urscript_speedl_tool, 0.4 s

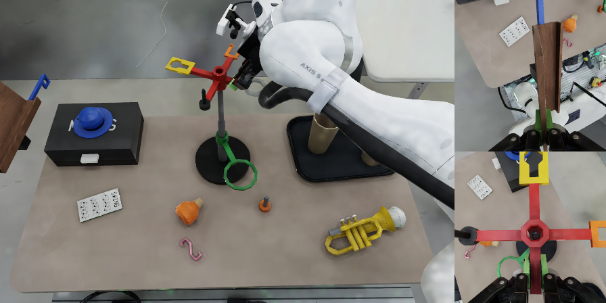R 15 595 576, -47 87 18, 36 1 93, 15. L -516 511 428, 40 87 -30, 90 -44 -8, 6. Camera 982, -1 84 54, 100 1 0

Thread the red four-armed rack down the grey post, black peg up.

speedl(in_tool([-0.014, -0.001, 0.023, 0.00, 0.00, 0.00]), a=5) # right
rq_move(255) # right
speedl(in_tool([0.000, 0.000, 0.000, 0.00, 0.00, 0.00]), a=5) # left
rq_move(255) # left
